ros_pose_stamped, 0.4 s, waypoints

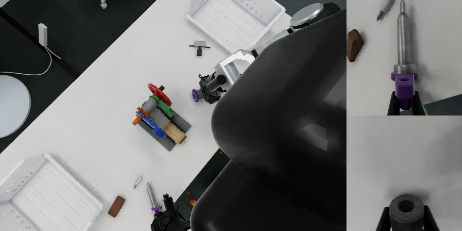R 249 -224 26, 18 7 -98, -87 49 -12, 44. L 48 314 27, 54 24 -81, -45 -74 -51, 16. Camera 170 86 932, 13 -14 -98, -75 -66 0
right_pose: {position: {x: 0.2494, y: -0.2236, z: 0.0265}, orientation: {x: -0.507, y: 0.857, z: -0.015, w: 0.094}}
right_gripper: {position: 0.0438}
left_pose: {position: {x: 0.0478, y: 0.3138, z: 0.0269}, orientation: {x: -0.903, y: 0.300, z: -0.228, w: 0.206}}
left_gripper: {position: 0.0159}

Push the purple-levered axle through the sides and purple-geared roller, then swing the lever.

right_pose: {position: {x: 0.2488, y: -0.2224, z: 0.0938}, orientation: {x: -0.507, y: 0.856, z: -0.015, w: 0.095}}
right_gripper: {position: 0.0000}
left_pose: {position: {x: 0.0501, y: 0.3128, z: 0.0946}, orientation: {x: -0.903, y: 0.300, z: -0.228, w: 0.206}}
left_gripper: {position: 0.0000}
